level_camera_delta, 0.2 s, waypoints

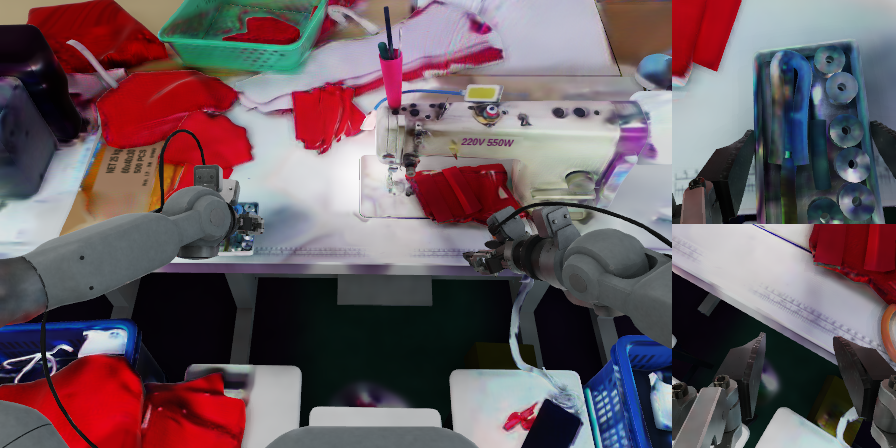R 231 867 527, -29 79 54, 88 0 48, 47. L -213 944 632, 2 87 49, 100 0 -3, 72. Camera 990, -2 83 56, 100 2 0

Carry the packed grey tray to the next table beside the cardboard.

R500500500500500500499 L470495503501495500484
